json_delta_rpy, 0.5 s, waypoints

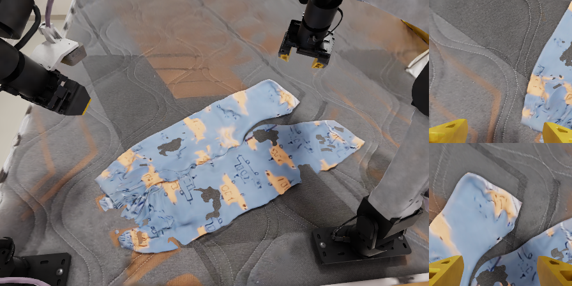R 406 -287 184, 30 -17 -94, -45 -89 2, 58. L 284 238 195, 35 -21 -91, -50 -87 1, 57. Camera -97 4 572, 56 -10 -82, -10 -99 5

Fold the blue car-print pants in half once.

{"right": {"position": {"x": 98.7, "y": 61.7, "z": -133.0}, "rotation": {"roll": -0.6, "pitch": -1.0, "yaw": -26.1}, "grip": 0.47}, "left": {"position": {"x": 3.4, "y": -81.8, "z": -142.1}, "rotation": {"roll": 1.5, "pitch": 3.0, "yaw": -25.8}, "grip": 0.47}}
